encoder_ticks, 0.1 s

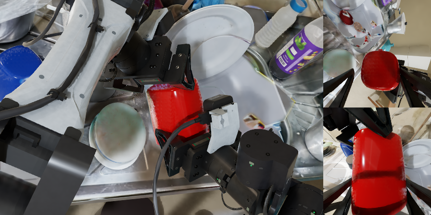R joints 38 35 28 -24 20 7, 235 -119 179, 84 23 -48, 30 -95 8, 91. L joints -29 105 95 -58 49 -12, 296 -78 217, -15 -78 -61, -38 -53 76, 98. Camera 2 203 695, 42 -45 -79, -21 -89 40
2483,2450,2371,1772,2278,2122,91,1718,3239,3131,1384,2600,1910,98

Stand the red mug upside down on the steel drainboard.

2482,2450,2372,1778,2276,2120,51,1686,3213,3082,1454,2586,1866,98
